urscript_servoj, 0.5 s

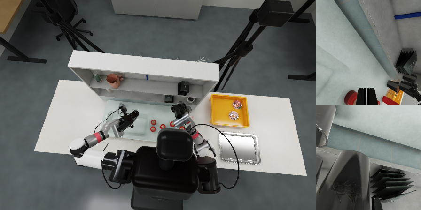R joints -45 -21 24 -113 -2 84 116, 458 -92 212, 66 8 -75, -25 96 -11, 7. L joints -12 85 -26 -124 23 19 -36, 367 239 199, 74 -28 -61, 46 -45 77, 0. Camera 66 49 1331, 32 2 -95, 8 -100 1
servoj([-0.7917, -0.3652, 0.4172, -1.9709, -0.0405, 1.4693, 2.0275]) # right
rq_move(212) # right
servoj([-0.2170, 1.4922, -0.4606, -2.1715, 0.4051, 0.3279, -0.6336]) # left
rq_move(255) # left

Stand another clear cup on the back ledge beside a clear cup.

servoj([-0.7125, -0.3463, 0.4805, -1.8663, 0.0214, 1.3121, 2.0675]) # right
rq_move(255) # right
